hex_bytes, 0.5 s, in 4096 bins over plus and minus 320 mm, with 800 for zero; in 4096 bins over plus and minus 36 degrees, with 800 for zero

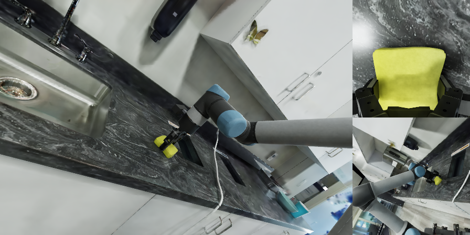R 200 286 551, 0 100 0, 50 0 86, 67. Camera 441, 25 28 93, 75 -66 0

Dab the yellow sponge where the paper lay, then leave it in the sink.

A4A70D7688077EF801B0D
